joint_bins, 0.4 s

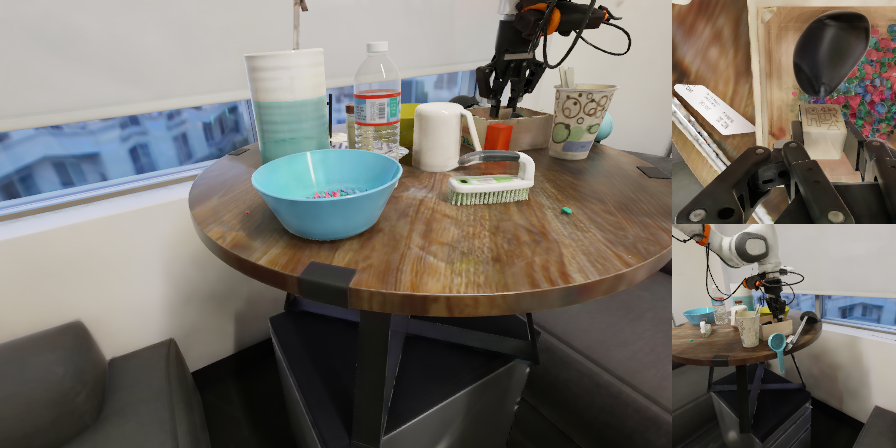R joints -19 9 2 -109 -2 124 10, 591 -188 59, 7 -5 -100, 41 91 -2, 30. Camera 197 490 193, 74 -48 -47, -57 -82 -6

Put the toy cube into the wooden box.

128 130 128 125 128 133 128 0
